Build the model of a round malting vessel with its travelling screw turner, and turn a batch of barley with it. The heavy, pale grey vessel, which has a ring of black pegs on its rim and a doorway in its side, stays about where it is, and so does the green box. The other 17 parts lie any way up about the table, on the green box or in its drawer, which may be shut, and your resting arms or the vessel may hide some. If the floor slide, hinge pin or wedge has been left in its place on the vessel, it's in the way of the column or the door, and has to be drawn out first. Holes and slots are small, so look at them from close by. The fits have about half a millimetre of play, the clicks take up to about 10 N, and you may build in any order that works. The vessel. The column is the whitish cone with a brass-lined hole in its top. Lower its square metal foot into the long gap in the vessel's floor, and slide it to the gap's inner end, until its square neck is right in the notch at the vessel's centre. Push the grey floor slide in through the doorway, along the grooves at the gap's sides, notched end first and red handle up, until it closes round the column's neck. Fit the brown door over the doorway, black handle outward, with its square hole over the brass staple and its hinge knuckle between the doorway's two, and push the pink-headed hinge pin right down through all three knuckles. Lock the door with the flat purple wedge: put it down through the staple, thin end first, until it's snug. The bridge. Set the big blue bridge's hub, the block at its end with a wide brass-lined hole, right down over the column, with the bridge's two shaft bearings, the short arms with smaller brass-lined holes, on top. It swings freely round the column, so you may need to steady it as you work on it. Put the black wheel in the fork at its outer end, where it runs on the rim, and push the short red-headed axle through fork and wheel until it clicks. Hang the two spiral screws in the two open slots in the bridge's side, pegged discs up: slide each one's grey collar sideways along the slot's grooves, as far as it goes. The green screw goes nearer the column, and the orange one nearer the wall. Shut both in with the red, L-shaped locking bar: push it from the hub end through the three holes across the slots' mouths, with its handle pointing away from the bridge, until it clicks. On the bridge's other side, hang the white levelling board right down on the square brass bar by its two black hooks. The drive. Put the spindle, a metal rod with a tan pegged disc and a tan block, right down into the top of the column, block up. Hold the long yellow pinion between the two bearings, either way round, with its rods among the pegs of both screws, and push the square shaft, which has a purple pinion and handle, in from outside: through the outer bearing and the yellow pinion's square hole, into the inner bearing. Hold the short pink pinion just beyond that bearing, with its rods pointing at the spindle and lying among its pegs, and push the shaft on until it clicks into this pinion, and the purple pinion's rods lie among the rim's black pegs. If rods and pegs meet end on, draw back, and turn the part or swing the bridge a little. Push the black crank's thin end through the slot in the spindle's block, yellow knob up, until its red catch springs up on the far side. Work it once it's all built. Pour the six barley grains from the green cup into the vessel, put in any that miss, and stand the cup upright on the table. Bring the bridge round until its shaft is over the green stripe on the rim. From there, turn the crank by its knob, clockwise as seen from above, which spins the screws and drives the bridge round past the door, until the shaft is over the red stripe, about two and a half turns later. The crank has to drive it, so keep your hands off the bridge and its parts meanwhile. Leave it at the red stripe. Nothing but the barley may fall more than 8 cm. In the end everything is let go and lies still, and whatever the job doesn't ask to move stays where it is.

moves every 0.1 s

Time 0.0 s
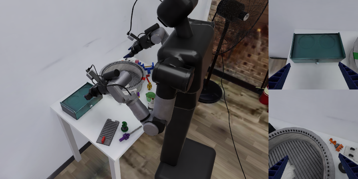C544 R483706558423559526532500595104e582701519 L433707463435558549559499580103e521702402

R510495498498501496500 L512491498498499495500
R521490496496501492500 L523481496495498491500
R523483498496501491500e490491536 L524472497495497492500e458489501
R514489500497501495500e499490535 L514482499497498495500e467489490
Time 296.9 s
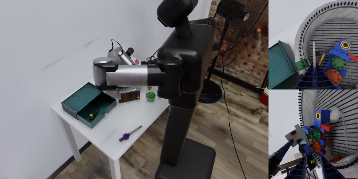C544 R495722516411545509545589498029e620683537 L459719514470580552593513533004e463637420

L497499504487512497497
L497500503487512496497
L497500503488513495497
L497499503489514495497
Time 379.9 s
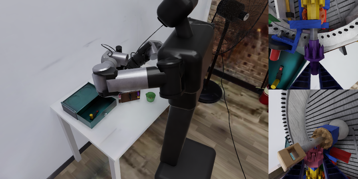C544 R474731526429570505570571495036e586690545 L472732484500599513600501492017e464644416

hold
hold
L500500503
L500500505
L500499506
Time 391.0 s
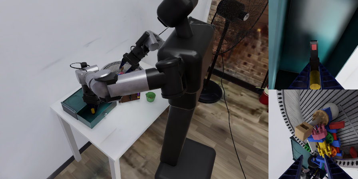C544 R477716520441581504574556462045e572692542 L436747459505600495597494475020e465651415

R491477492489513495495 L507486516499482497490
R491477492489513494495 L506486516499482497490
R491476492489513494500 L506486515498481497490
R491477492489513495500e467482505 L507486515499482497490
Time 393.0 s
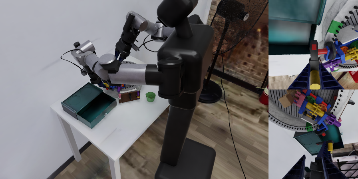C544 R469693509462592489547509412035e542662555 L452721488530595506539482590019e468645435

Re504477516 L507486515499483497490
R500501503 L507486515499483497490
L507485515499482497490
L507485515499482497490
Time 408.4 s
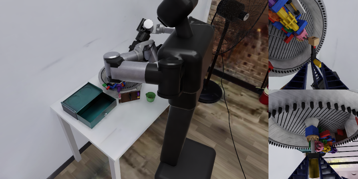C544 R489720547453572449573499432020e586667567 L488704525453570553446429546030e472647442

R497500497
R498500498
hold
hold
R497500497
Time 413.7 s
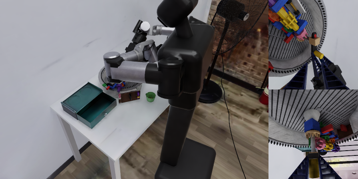C544 R482720540453572448573499432020e581669566 L488704525453570553446429546030e472647442

R500500499500499501509
R500500499499500500506
hold
hold
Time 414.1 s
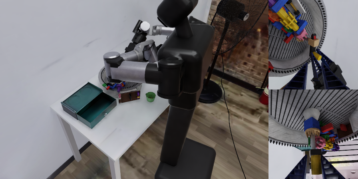C544 R482720540453571448573499432028e581669566 L488704525453570553446429546030e472647442

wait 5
R503495504 L494498486497503505500
R506490508 L489496472493506510500
R505491509 L490496477494505509500
R505491507 L492501478495506509493
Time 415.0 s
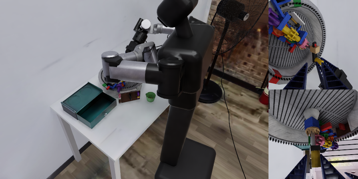C544 R484717542453571447573498432028e583667567 L485703517448568552458427554029e469643438

R507489508 L488506471493507511493
R506491508 L490507475494505508500
R503496504 L491508477495505508495
R501498501 L488511472493507511495
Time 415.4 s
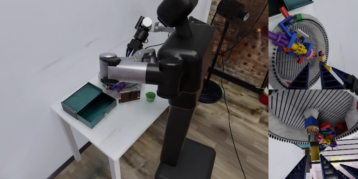C544 R486714544453571447573498432028e584666568 L480706506443565551473427563021e467642433

L490511475493505509500
L491512476494505508500
L489514473494507510500
L490514473493505509500
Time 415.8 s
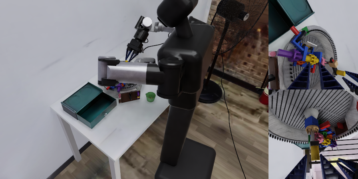C544 R486714544453571448573498432028e584666568 L475711496439561551489430571020e465642427

L491515474493505509492
L489517473493506510492
L490518472493505508500e499522471
L490518473494505508500e500527465
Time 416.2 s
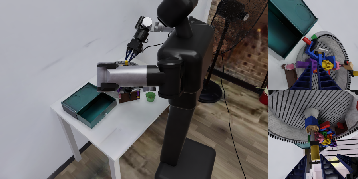C544 R486714544453571448573498432028e584666568 L471717487435556551505436577012e465647420

L489521471494504509500
L490520473493504509500
L489520473493505509500e504518470
L488522472493505509500e508524455
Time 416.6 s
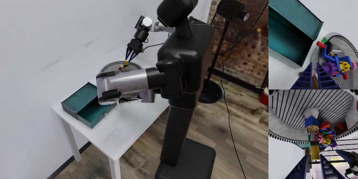C544 R486714544453571448573498432028e584666568 L467725476432551552520444581012e466654409

L489525470493503508500
L490524475494504508495
L490526474494505508495e514517465
L490526474494504508500e514515468
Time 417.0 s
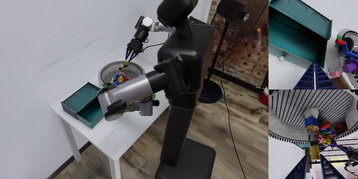C544 R486714544453571448573498432028e584666568 L463735466429546553532454583005e470661395

L493517483496502505500
L495513488497502504496
L495513490497502504500e511509483
L496515488497501503500e513511480
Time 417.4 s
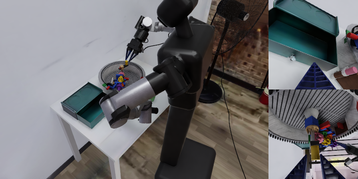C544 R486714544453571448573498432028e584666568 L461740462429544554538459583000e473665389

L495511490499500502500
L496509493498501502500
L497507494498501502500e510506487
L498506495499501502500e512507483
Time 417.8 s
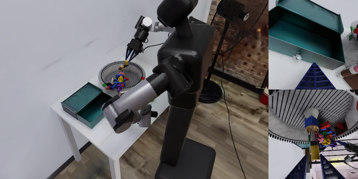C544 R486714544453571448573498432028e584666568 L460744459428543554540462583000e477667384

L496505494
L497504496499501502500
L498504497
L499506496e513506485
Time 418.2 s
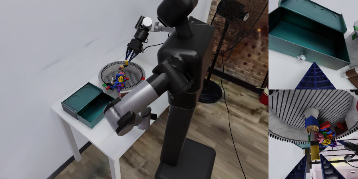C544 R486714544453571448573498432028e584666568 L459746458428542555542464583000e479669382

L500504498e512505485
L497501496
L498499499
hold
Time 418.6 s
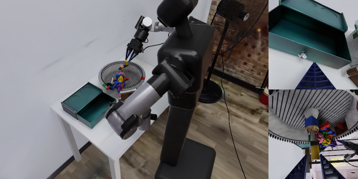C544 R486714544453571448573498432028e584666568 L459747457428542555542464583000e482670379

hold
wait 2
L492504505499500501500
L484509510
L480505514
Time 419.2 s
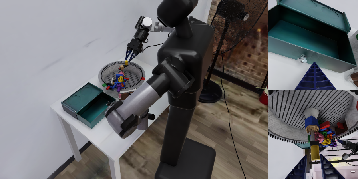C544 R486714544453571448573498432028e584666568 L455749460427542554542465584000e481671381

L480501514e501503502
L481499515e502503501
L481500513
L481500513
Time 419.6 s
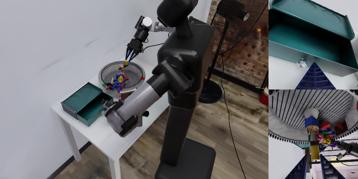C544 R486714544453571448573498432028e584666568 L447749465427542554542465584000e480671383

L481499514
L481499514
L481498515
L480498515
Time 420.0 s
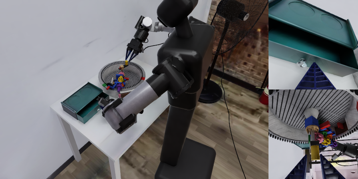C544 R486714544453571448573498432028e584666568 L441749470427543554542465584000e478671386

L480499515
L482499513
L485499511
L488499510
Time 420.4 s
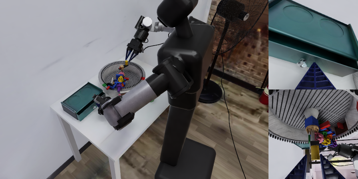C544 R486714544453571448573498432028e584666568 L434749476427542554542465584000e477671390

L493499506e501503501
L494499505e502503500
L495500504
L494499505
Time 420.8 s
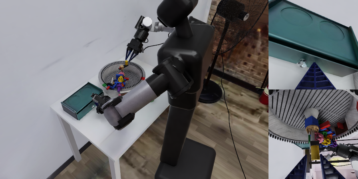C544 R486714544453571448573498432028e584666568 L431749477427542554542465584000e477671391

L494499505
L494499505
L495500505
L495500505
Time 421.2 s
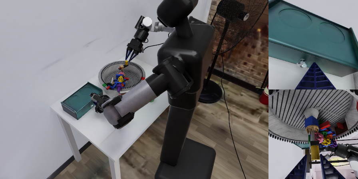C544 R486714544453571448573498432028e584666568 L429749479427542554542465584000e476671393

L497499503
L498498502
hold
hold
R505488494499499503506 L504497498
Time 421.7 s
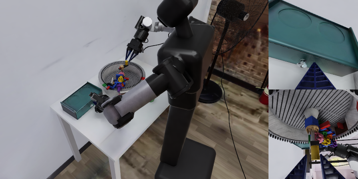C544 R486714544453571448573498432028e584666568 L429749479427542554542465584000e476671393

R511475488498499506506 L508496495
R512471487498499508500 L510497493
R516476483497499509508 L511497492
R519480479496500510507 L512497491
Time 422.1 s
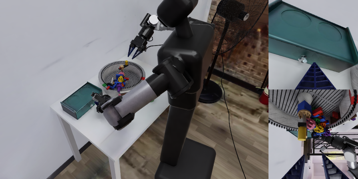C544 R492703537445562444574505433038e596665567 L432747477427542554542465584000e476670390

R520483479496500509500 L511498492
R521491478496502508507 L507500496
R522498476495505509507 L503501498
R524501474495505508500e542518467 L501501499
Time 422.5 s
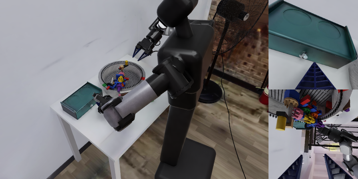C544 R501699527436551443570510430046e612668559 L434746476427542554542465584000e477670389

R523506475496508506508 L501501499
R522510476497510504507
R523511476497509503500
R521514478498510501507
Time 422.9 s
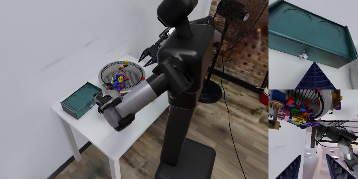C544 R509703519427545449562511422053e626672545 L434746475427542554542465584000e477670389

R520518479498511499507
R521518477498510498500
R519520479499510497508
R518523479500510495507
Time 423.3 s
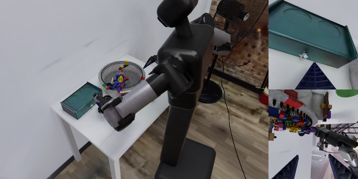C544 R518712510421548462547509412064e639669526 L434746475427542554542465584000e477670388

R517523480500510494500
R516524481499509494507e512495458
R515526482500508493507e507497457
R514527484500507493500
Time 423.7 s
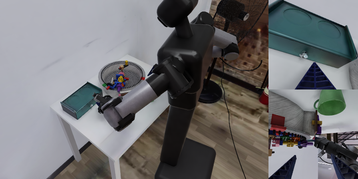C544 R524722504422555472538506408072e643667511 L434746475427542554542465584000e477670388

R512527485500506493500
R511531488501505493500
R509529489500504494500
R505519493500502496500
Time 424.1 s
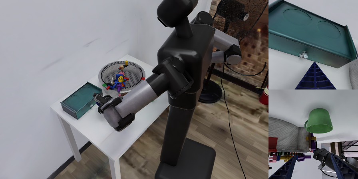C544 R529735498426563478532504405072e642667499 L434746475427542554542465584000e477670388

R504515495500502497507
R504516495500502497507
R504515494500502497500
R503512495
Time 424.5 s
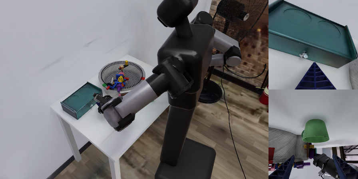C544 R530741497428567480529503404079e641668495 L434746475427542554542465584000e477670388

R502510496500501498500
R502508497
R500506497500501499500
R501506498
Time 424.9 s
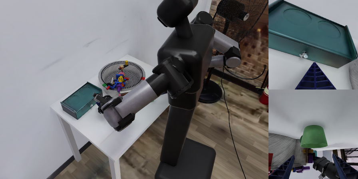C544 R531744496429568481529503404079e640668493 L434746475427542554542465584000e477670388

R501505498500501499500
R501505497
R501505497499501499500
R500503498
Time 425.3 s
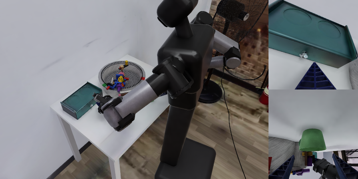C544 R532746495430569481528502404079e640668492 L434747475427542554542465584000e477670388

Re501500504
Re501500505
hold
hold
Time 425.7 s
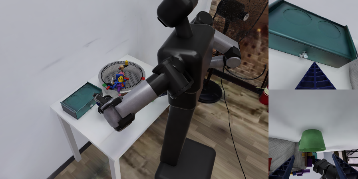C544 R532746495430569481527501404079e640669493 L434747475427542554542465584000e477670388

hold
R493506499
R489511499500500499500
R490509498
R492507498
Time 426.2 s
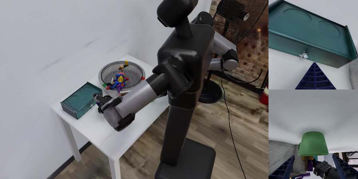C544 R528749495431570481527501404079e637673492 L434747475427542554542465584000e477670388

R494507498500500499500
R494507498e497507509
R495505498e499506513
R497504498
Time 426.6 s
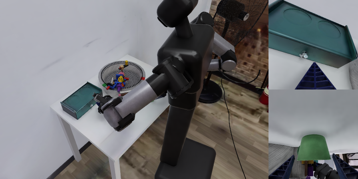C544 R526752494431570481527501404079e636675494 L434747475427542554542465584000e477670388

R496504498
R496504499
R496504498
R497503499e499503508
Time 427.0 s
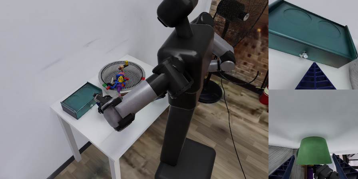C544 R525753494431570481527501404079e634677495 L434747475427542554542465584000e477670388

R498501499e500502509
hold
R501500499500500500460
R501501500500500500460
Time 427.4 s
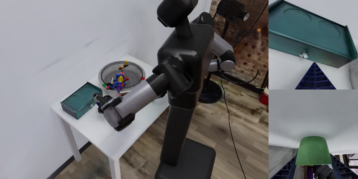C544 R524753494431570481527501404066e635677496 L434747475427542554542465584000e477670388

R501501500500500499460
R501501500500500499460
R501501500500500500460
hold
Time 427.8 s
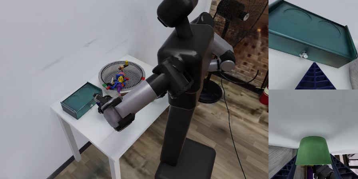C544 R524753493431570481527501404066e635677496 L434747475427542554542465584000e477670388

hold
hold
hold
R501488500 L510481505501502497500
R501475501 L519462510502504493500
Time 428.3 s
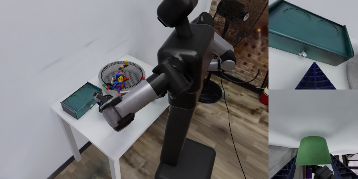C544 R525751493432571481528501404066e636676497 L437743475430545555542464583000e475666387

R500459516495503503490 L524453518504505491500
R501452528491506504490 L527454520505506490500
R501455534489507504490 L532459521505507488500
R497457533486507505490 L535462523505507487500e496479492
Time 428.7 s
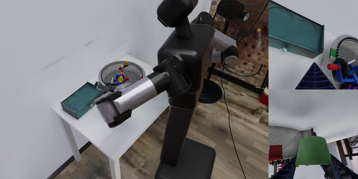C544 R526733503428564476520486403066e641670505 L449726482443553562541453578000e471654383

R493468530488506504490 L533469523505507489500e498486495
R488476524489506503490 L529476519505506490500
R487480519489505502490e495506513 L525481516504506491500
R481483520491503498490 L526482517504506491500
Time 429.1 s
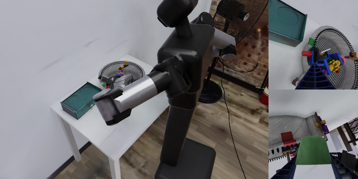C544 R523724512425559470512468406066e640670515 L462718489457558569539442572000e470649382

R474484522491502495490 L527484517504505490500
R472483521492501496490 L526486517504505490500
R473488518497499492490 L526489517504506490500
R472493514501497488490 L529491518504506489500
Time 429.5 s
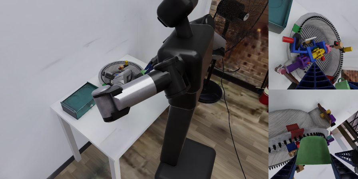C544 R513721520433565465506458409066e629678530 L474714495472560575534434566000e469647384

R475491510502496491490e459517538 L524492516503505491500
R479495505500497491490 L526497517504505491500e500510505
R479500505499499489490 L529502518504506489500e501516506
R482499503499498491490 L525504515503505490500
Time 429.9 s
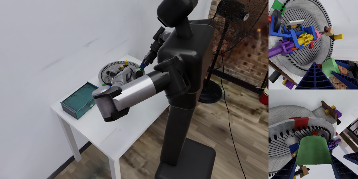C544 R505721523445575463501457410066e613683544 L485714501488560579529426561000e469650386

R489498500495500493490 L519511513503504492500
R495498498491503494490 L521520513503504492500
R497498499492504495490 L520523511502503492500
R498497500495503497490 L512514507501502495500
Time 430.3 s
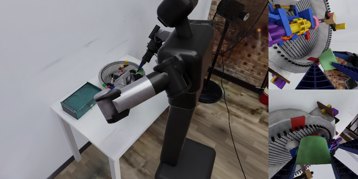C544 R504721523451576458493448415066e606683548 L494720505498558581524421557000e470657389

R497496499492504495490 L503505502
R496497499487506491490
R495497501485507491490
R495497501485507491490
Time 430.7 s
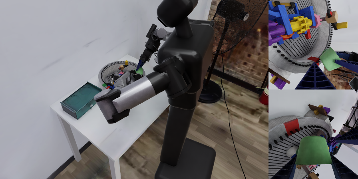C544 R504721523457574448478435427066e602684550 L494721506499558581523421557000e470657390

R495498501486507490490
R494498501486507490490e483505500
R495499501485507491490e484506498
R494499502485507491490
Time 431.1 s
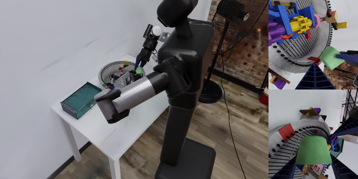C544 R503721524462568437460427445066e596685551 L494721506499558581523421557000e470657390

R494500503485507490490
R494499501485507490490
R495500501485507490490
R495500501485507490490
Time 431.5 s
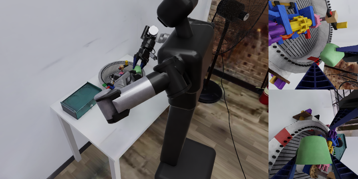C544 R501722526464559427443425467066e591685552 L494721506499558581523421557000e470657390

R495500502486507491490
R496500502486507491490
R496500502487506492490
R495499502489505493490
